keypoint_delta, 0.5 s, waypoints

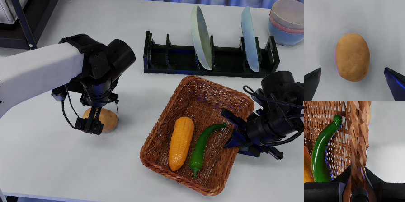R 176 634 338, -48 87 9, 78 47 -42, 9. L -136 624 436, -14 97 20, 22 -17 96, 87. Camera 711, -1 80 60, 100 1 0

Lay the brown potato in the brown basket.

R500500500507504496494496503 L493557512492501501504501490
